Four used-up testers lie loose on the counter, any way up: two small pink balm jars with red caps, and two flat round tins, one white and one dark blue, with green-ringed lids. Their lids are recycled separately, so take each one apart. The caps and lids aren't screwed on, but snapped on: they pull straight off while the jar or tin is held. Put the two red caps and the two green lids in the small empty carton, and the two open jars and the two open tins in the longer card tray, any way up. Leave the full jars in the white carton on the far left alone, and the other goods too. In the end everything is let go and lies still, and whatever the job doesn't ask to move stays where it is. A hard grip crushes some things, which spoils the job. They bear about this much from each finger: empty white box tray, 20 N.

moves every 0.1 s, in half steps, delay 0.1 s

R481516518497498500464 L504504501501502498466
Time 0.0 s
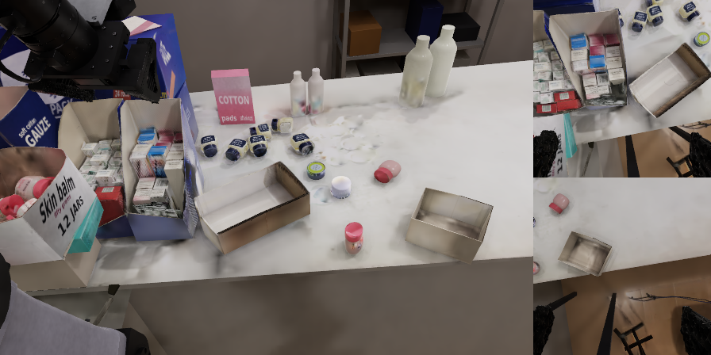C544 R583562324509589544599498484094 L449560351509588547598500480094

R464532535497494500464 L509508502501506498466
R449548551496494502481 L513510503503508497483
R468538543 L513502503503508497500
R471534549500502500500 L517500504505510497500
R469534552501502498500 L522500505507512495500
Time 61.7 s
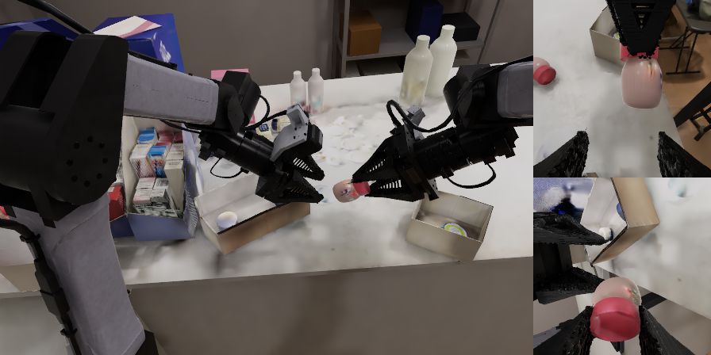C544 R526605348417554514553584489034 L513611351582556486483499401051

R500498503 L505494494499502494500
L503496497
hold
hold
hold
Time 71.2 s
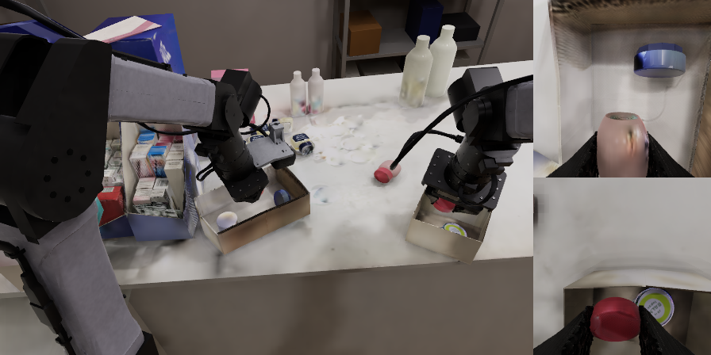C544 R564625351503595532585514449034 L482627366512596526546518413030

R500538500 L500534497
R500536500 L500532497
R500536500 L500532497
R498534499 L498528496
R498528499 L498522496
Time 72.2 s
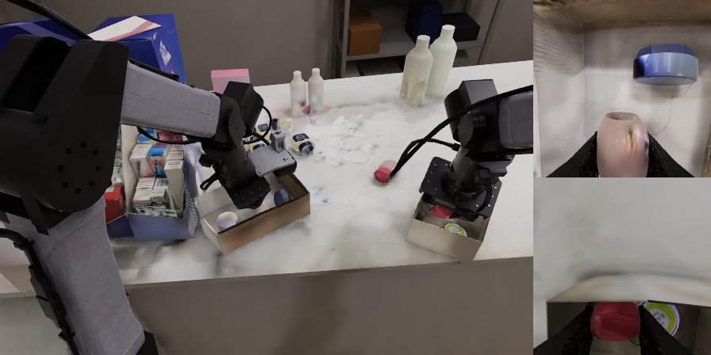C544 R564630351503595531585514449034 L482632366512596527547518413030

R498510499 L500506497
hold
hold
hold
hold
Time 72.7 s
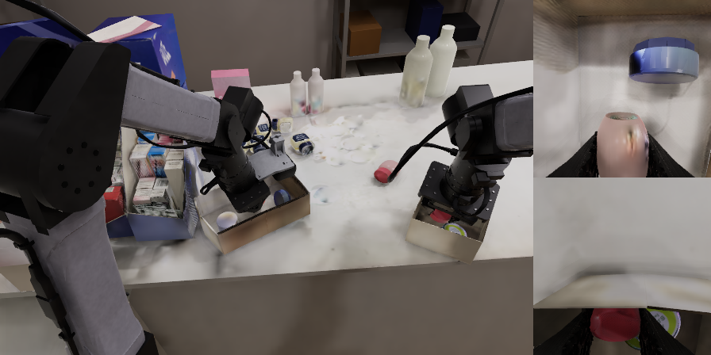C544 R564631351503596529585513448034 L482633366512595527547518414030

hold
R499500502502500501514 L498500499500502500514
R500498500500500500510 L500500500500502500511
R500500500500500500506 L500500500500502500507
hold
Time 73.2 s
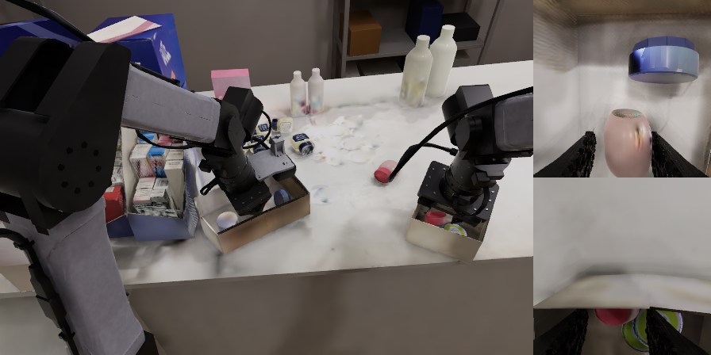C544 R564631351502595530585514449043 L482633366512595527547518414041

hold
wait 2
R500470497 L500484500
R500440497 L500470500
R500410497 L498456499
R500410500 L499454502
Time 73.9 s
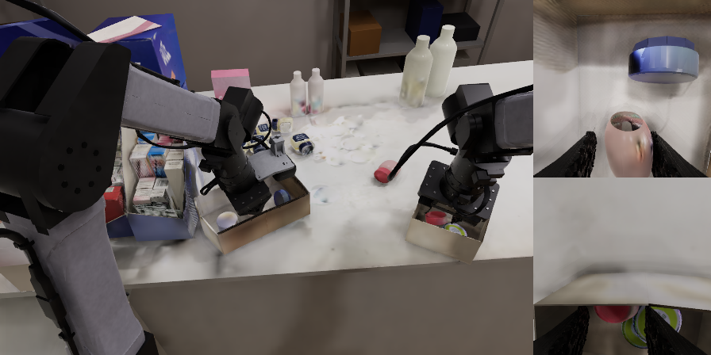C544 R564629351502596528585513448043 L482633366512596526547518414040

R497398503504502498500 L501440506
R493396502501504496500 L502428507
R492390501499506494500 L502420507506500499500
R493410497499506494500 L503430505506500499500
R484430510500512490500 L500434503
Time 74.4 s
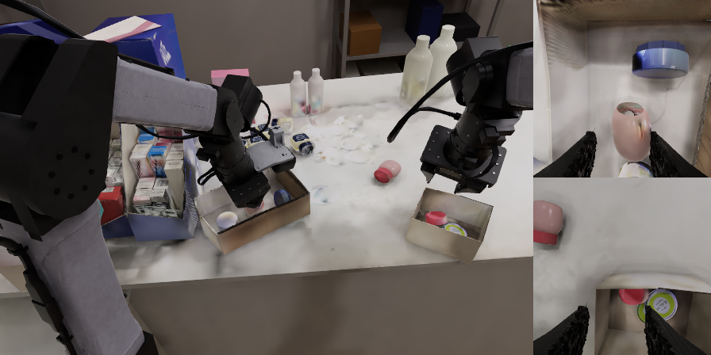C544 R562613356502595532585515450043 L482626366512596527547518414040

R476446524498518486500 L500434497504502498500
R465448549500522484500 L501426498
R480470538498520486500 L502432501507502498500
R486490533494522485516 L502430504508506496500
R487496536494524482516 L500432500507508498500
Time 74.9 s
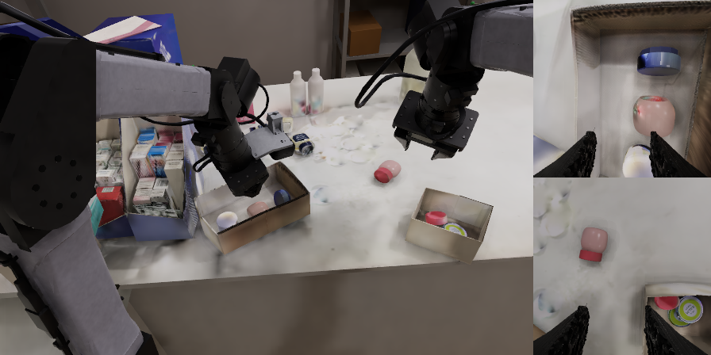C544 R555606365508594533583512446050 L482620366512595527547519414040

R476492558498526480508 L501424498508512496500
R479490542500520484500 L504430501509510495500
R486508533498522483500 L510428500509510495512
R492524529498524480500 L513430500508512493512
R489536540501524480500 L516426500509512492506
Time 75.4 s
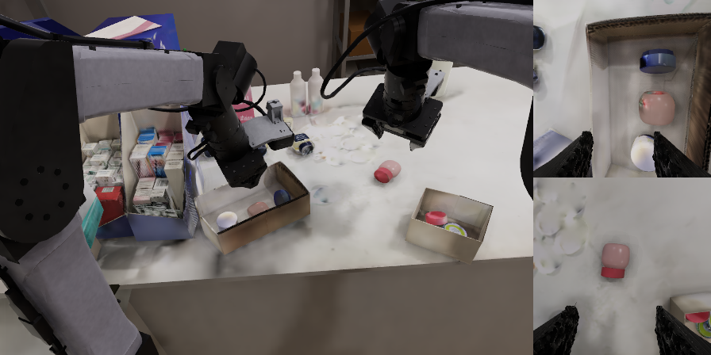C544 R548609377518593533579507439058 L482614366513595529542521412051

R491528527500520484500 L514434498508510491500
R501526511501518486500 L518452497506508492500
R512518507504516488500 L518468497505508491500
R515520504504514488500 L518478497503508493500
R510528503504512488500 L520480498503506493500
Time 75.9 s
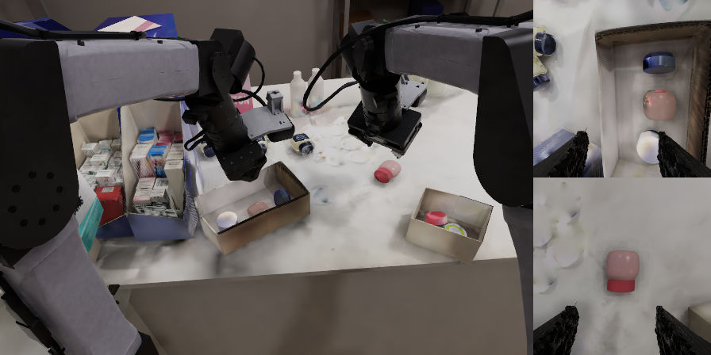C544 R546616380524592531575502434058 L482610367513594531540523411051

R510534500503510490500 L521484499505506491500
R507532501502510491500 L521486499505506491500
R507526503502510491500 L522488498503506490500
R507522503503508490500 L522490498502506491500
R507522501503508490500 L524492496502506491500
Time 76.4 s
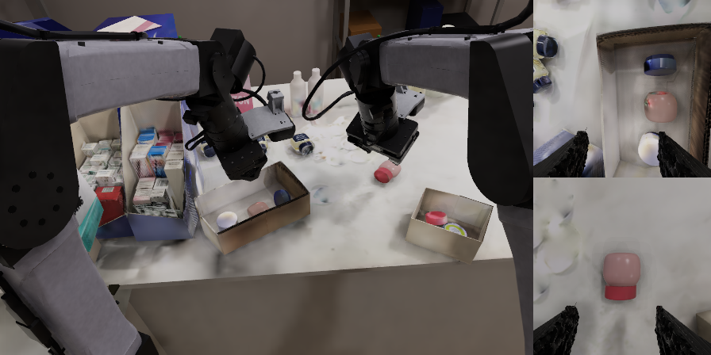C544 R546621380526592530574501433058 L482610367514594532539524411051

R507522498503508490500 L524494496502506491500
R508518499502508491500 L521494496502506491500
R508512499502508491500 L519494495501506493500
R508508499501506493500 L519492495501506493500
R510506498501506493500 L519492495501506493500
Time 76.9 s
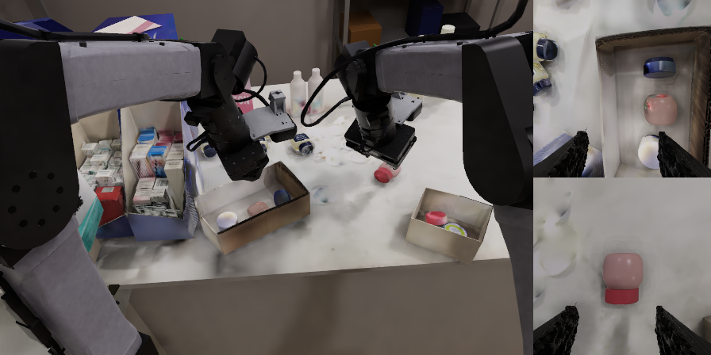C544 R546623380527591531573501432058 L483610368514594532539525411051

R510506498501506493500 L519492495501506493500
R510506498501506493500 L515492497501504493500
R508506496501506493500 L510492498499502494500
R505504497499504494500 L506494499
R503502497 L503494500
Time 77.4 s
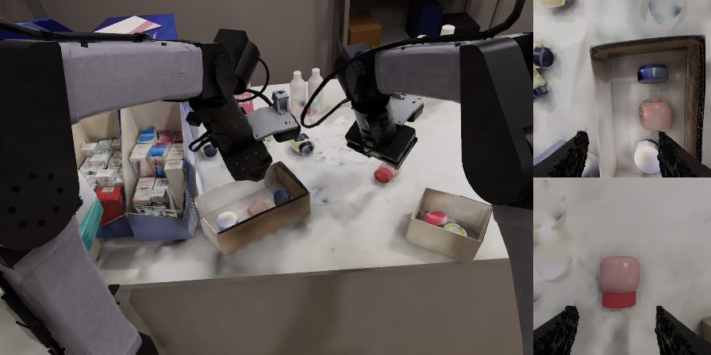C544 R547624380530590530572499430058 L485610367518593531538523410051

L500494500
L499494502
L499494502
L499494502
L499494502
L499494502
L499494502
L499494502
L499494502
R500518500 L499494502
R500534503 L499496502
R500544503
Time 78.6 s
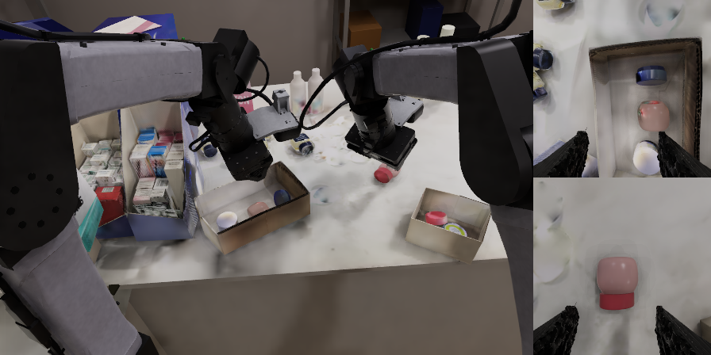C544 R547625380531590530571499430058 L485610367518593531538523410051

R499540504
R499532507
R500524510
R498524509
R498526509
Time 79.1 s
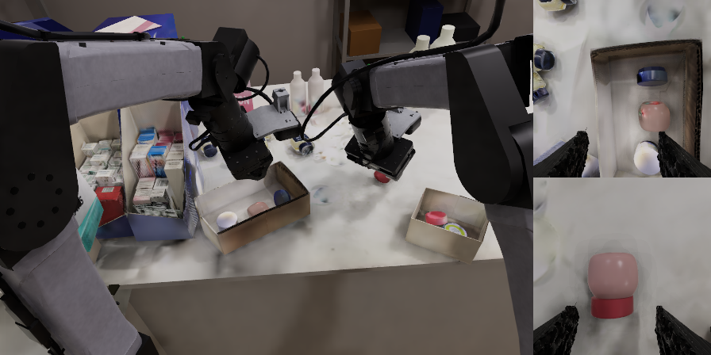C544 R547631380532590529571497430058 L485609367518593532538523410051

R499526507
R498526509
R499526507
R499520507
R498514506
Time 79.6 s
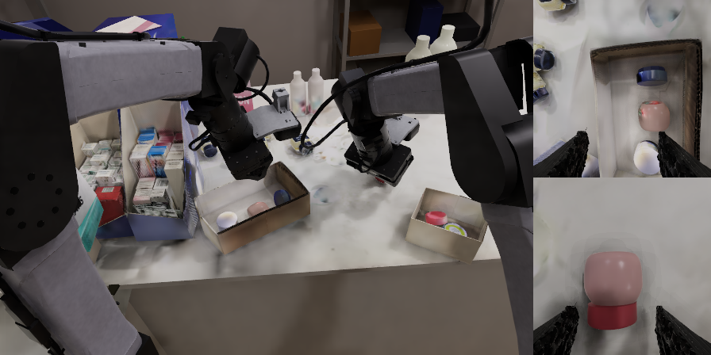C544 R547635380532590529571497430058 L485610367518593531538523410051

R499508507
R498506506
R498506506
R499506504
R499506504
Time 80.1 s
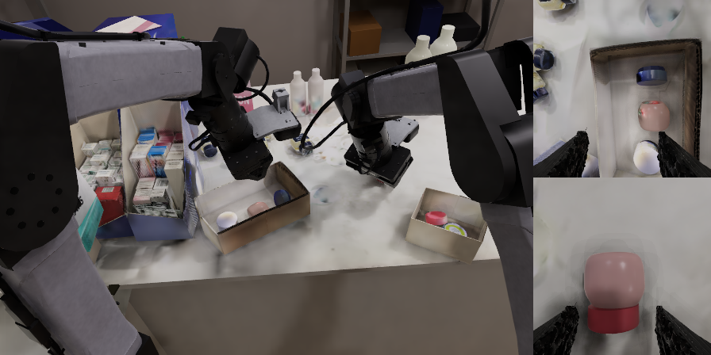C544 R547635380531590530571498430058 L485610367518593531538523410051

R499506502
hold
hold
hold
hold
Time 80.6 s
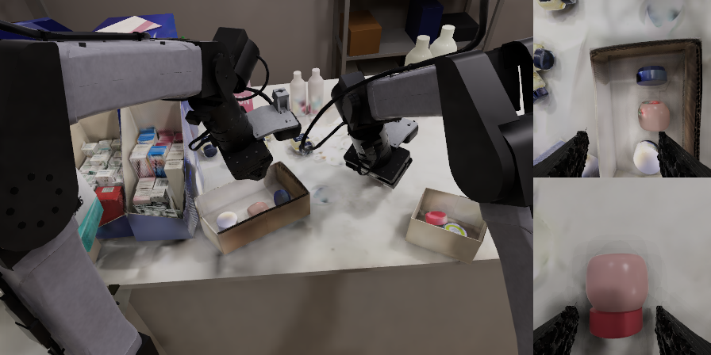C544 R547636381531590530571499430058 L485610367518593531538523410051

R500502500499498502464
R501500498499498502464
R500500500499498502481
R498500499499498502489
R498500499499498502489
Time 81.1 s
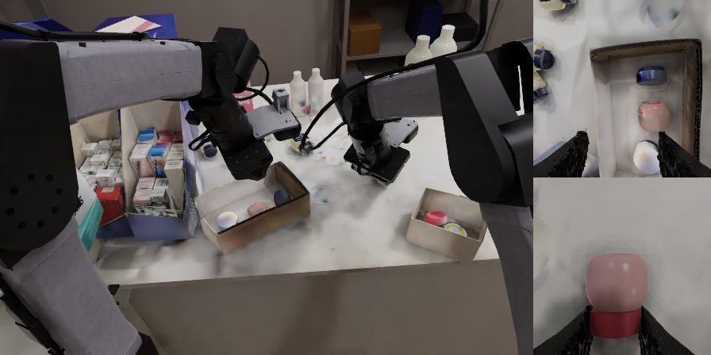C544 R547636381531590530571499430034 L485610367518593531538523410051

R498500499499498502489
R498474496499490504490 L516498503508514496500
R495448493500482510490 L529496505516528493500
R490438490499468517490 L544494510524538489500
R490428490501458524490 L555500506525546484500
R493422492506452525490 L563504505525550484500
